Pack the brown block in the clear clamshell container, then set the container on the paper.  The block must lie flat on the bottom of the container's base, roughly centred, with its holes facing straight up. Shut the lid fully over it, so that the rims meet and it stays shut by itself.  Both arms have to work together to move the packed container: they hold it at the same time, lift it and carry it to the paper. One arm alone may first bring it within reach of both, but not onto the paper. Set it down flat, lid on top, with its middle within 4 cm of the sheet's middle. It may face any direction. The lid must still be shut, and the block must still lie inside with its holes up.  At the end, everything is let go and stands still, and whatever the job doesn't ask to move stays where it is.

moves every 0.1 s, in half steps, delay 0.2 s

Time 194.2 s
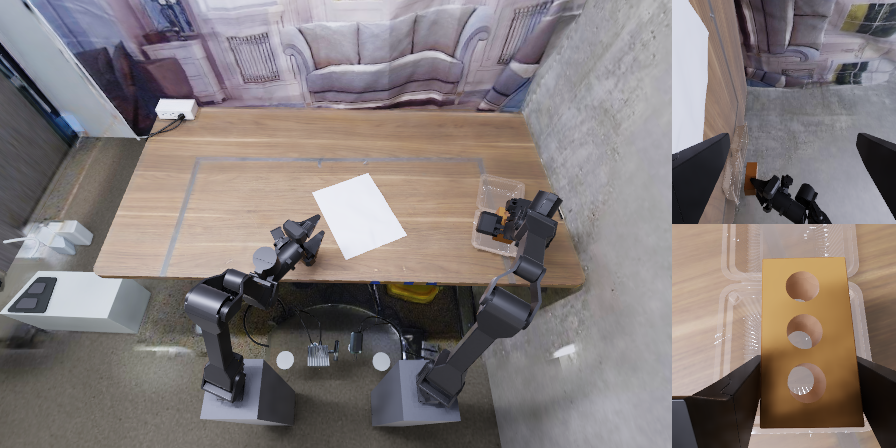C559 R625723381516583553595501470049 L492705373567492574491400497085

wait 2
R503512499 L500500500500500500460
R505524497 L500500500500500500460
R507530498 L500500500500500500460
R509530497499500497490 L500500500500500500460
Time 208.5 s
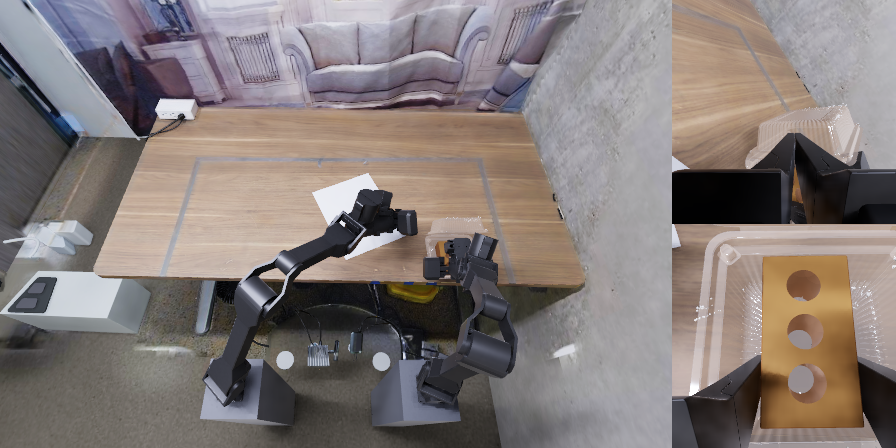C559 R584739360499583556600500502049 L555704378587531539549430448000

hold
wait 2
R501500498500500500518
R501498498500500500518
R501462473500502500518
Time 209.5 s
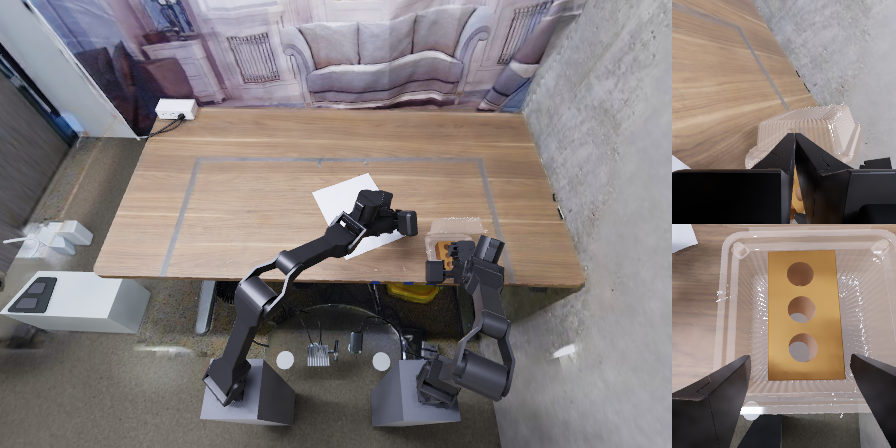C559 R584728353498584554600501502066 L555704378587531539549430448000

R511384510
R510388528
R507396544
R503408566
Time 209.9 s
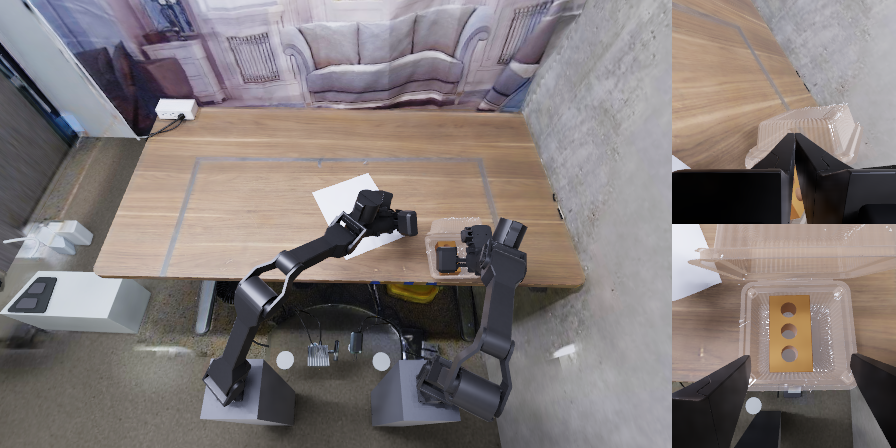C559 R585706355498584554600501502066 L555704378587531539549430448000

R503420581
R502454566502502501495
R501482542502502501495
R503500530
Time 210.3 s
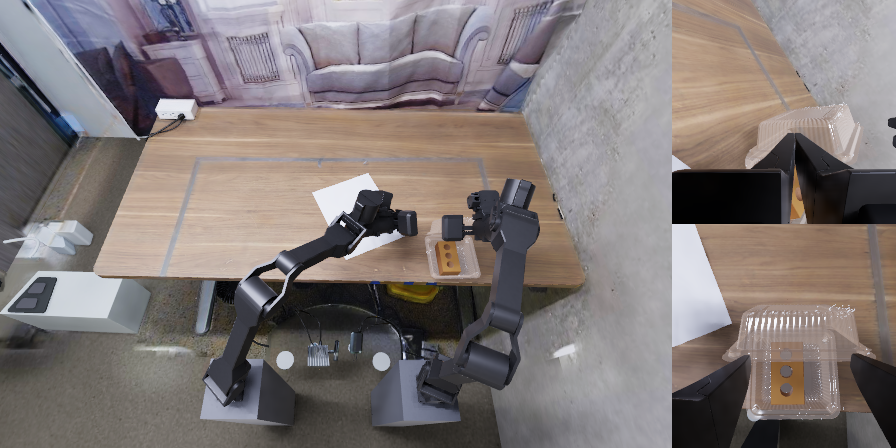C559 R586692369498584555600500503064 L555704378587531539549430448000

R502496532
R502496532
R500496532
R501496530
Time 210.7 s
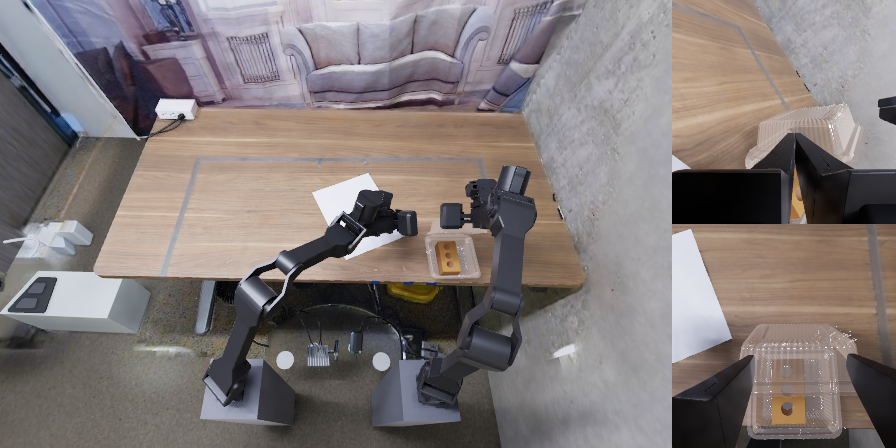C559 R586693374498584554600501502060 L555704378587531539549430448000

R501502528
R502508526
R502510526
R502512526
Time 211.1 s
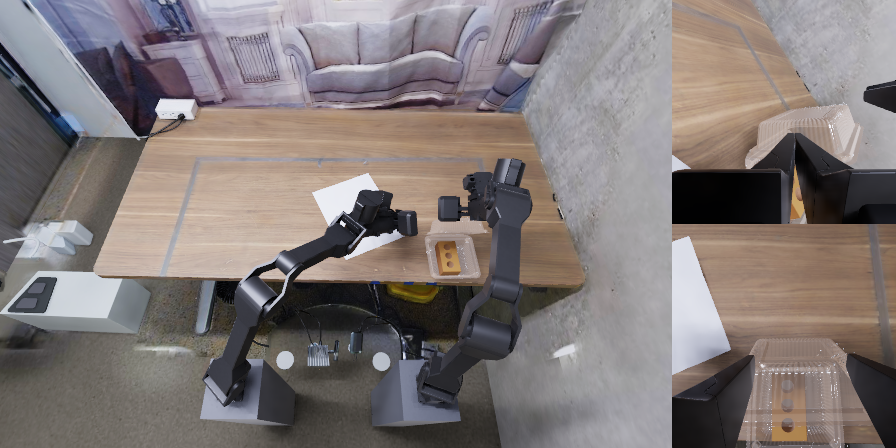C559 R585694379498584554600501502060 L555704378587531539549430448000

R502512526
R502512526
R503506516
R504510501
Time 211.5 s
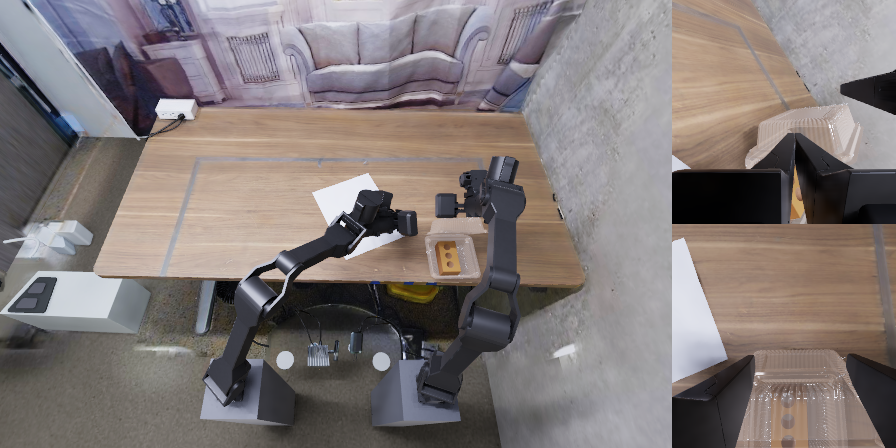C559 R585698384498584554600501502060 L555704378587531539549430448000

R503516490
R502522486
R502512492
R502506486
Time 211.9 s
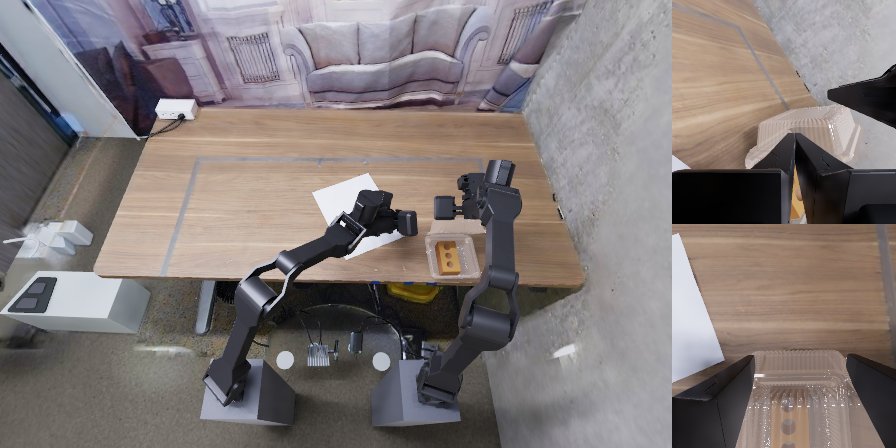C559 R585702383498584554600501501060 L555704378587531539549430448000

R503502478
R502504473
R502504473
R502502482
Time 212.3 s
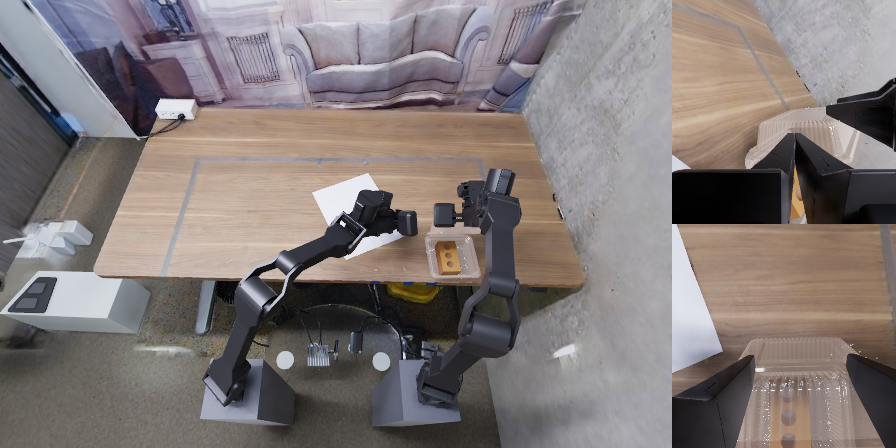C559 R586704379498584554600501501060 L555704378587531539549430448000

R501504484
R502508480
R501510477
R503512478
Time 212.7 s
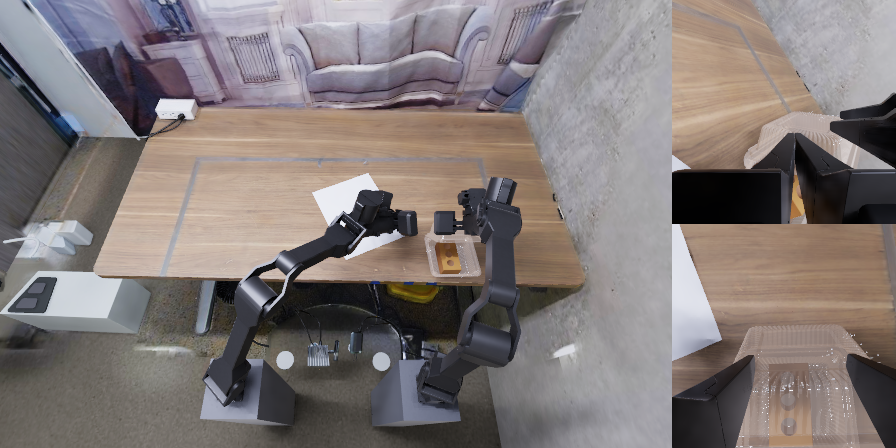C559 R585706375498584554600501501060 L555704378587531539549430448000

R503508484
R503506484
R502508480
R501510477
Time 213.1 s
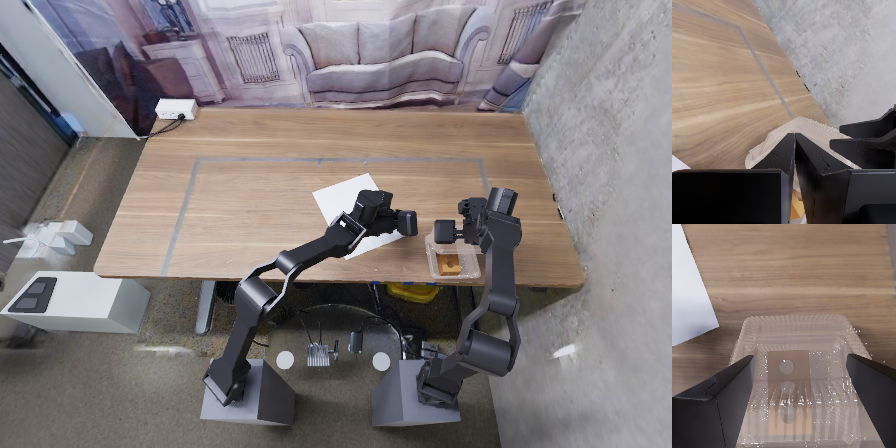C559 R586709371498584554600501501060 L555704378587531539549430448000

R503512478
R502506486
R502510488
R501510485
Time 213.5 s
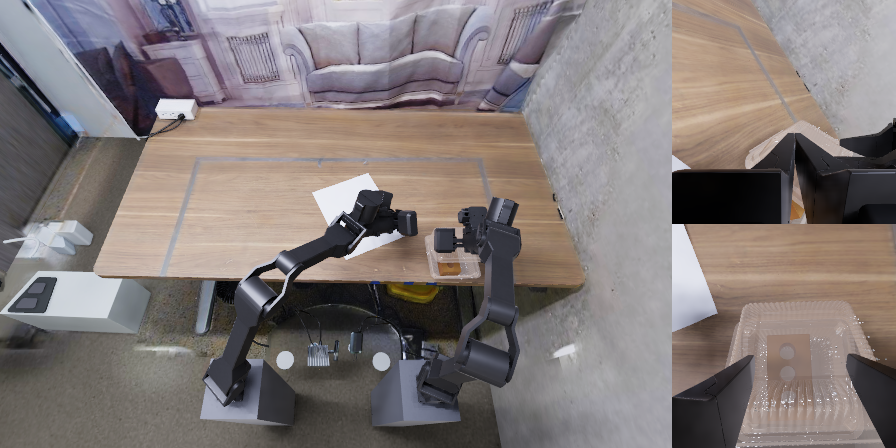C559 R586712366498584554600501501060 L555704378587531539549430448000

R501514484
R503512484
R504510489
R502506492
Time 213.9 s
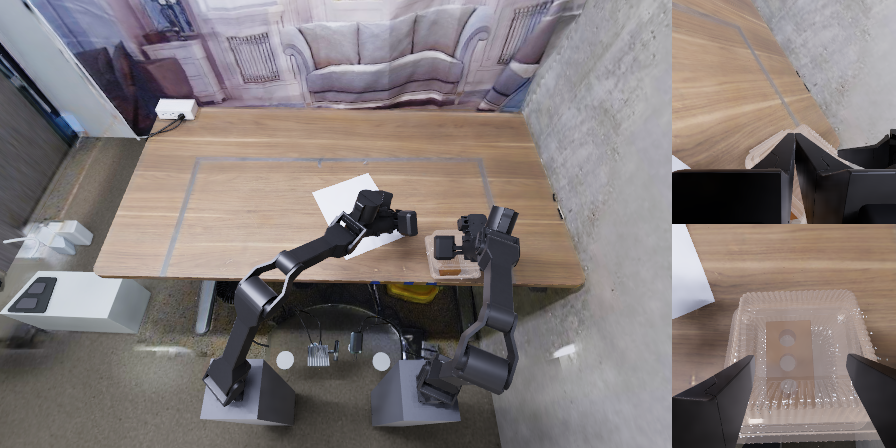C559 R586715362498584554600501501060 L555704378587531539549430448000

R502506494
R502506494
R504508495
R502506494
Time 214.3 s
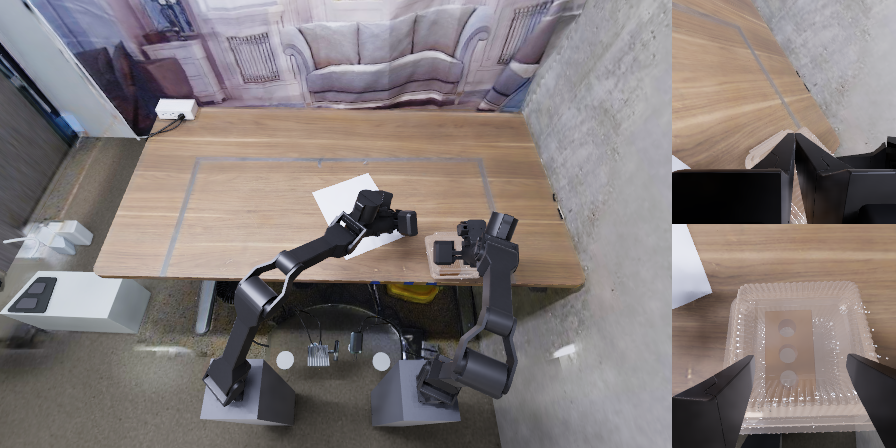C559 R586718360498584554600501501060 L555704378587531539549430448000

R503504497
R503502499
R503502499
R503500499
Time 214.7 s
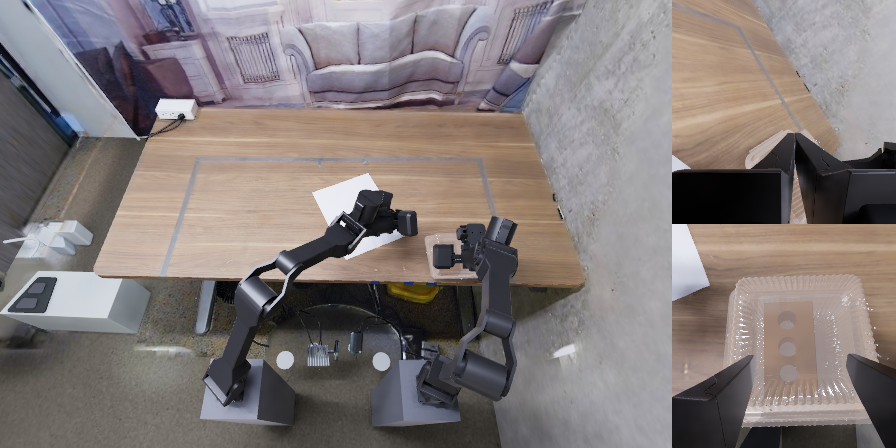C559 R586720359498584554600501501060 L555704378587531539549430448000

R503500499
R503502499
R503502499
R503502499
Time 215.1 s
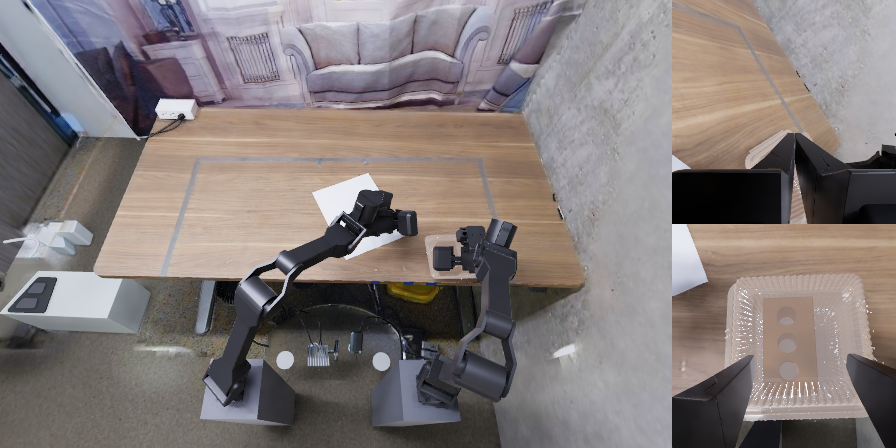C559 R586721358498584554600501501060 L555704378587531539549430448000

R503502499
R503502499
R501504498
R503502499
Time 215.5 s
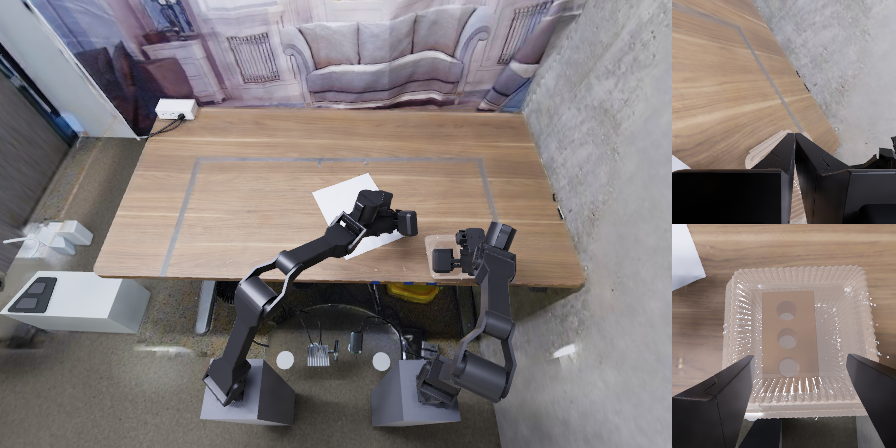C559 R586723358498584554600501501060 L555704378587531539549430448000

R503502499
hold
hold
hold
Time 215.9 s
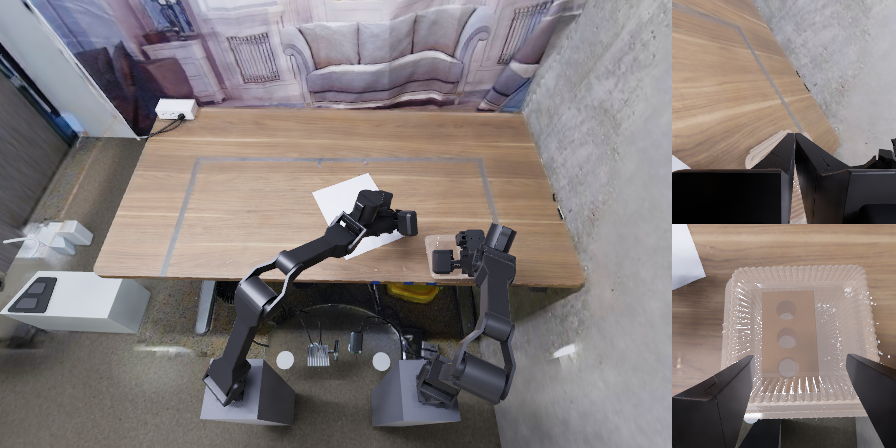C559 R586723358498583555600501502060 L555704378587531539549430448000

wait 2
R500490500
R501478498
R502468501
R503464503
R503474503
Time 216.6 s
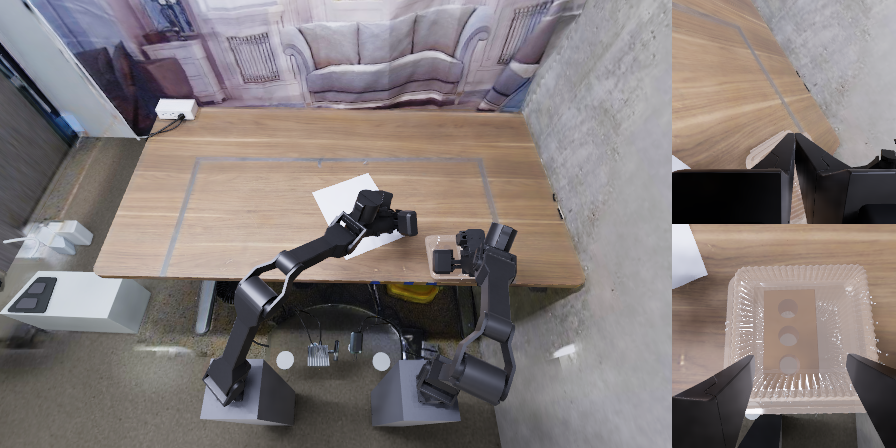C559 R586721357498584554600501502060 L555704378587531539549430448000

R506488508499504504500 L508504490501500504515
R510494514496508507500 L513510481501500511515
R513494517494512511500 L516512478501500515513
R511496518494510511500 L514510482501500515500
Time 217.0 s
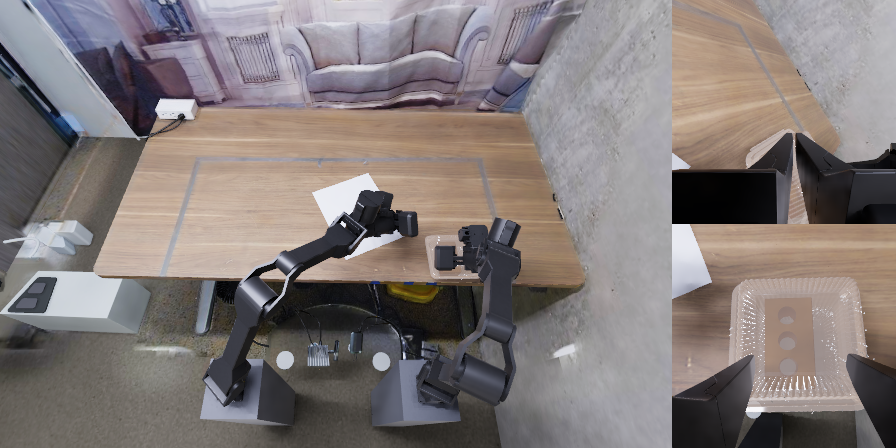C559 R586718358497585553600504500060 L556705376586534538551431448018

R508496513495508509500 L511508485503500511500
R510496514495508509508 L512510483503500511515
R511496516494510511508 L513512481502500513515
R513496519494512511505 L515512480503500516500
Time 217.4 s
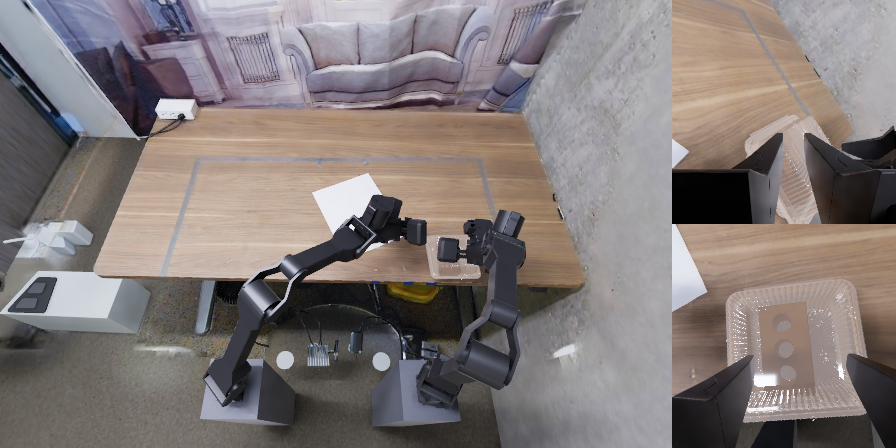C559 R588718360494587549599510494062 L558707373583541538556437447019

R513494519492512510500 L516512478504500514500
R510494514496508507500 L509510486501500509500
R510496514496508507500 L508510488503502511513
R511498516494512511500 L511512485504502514513
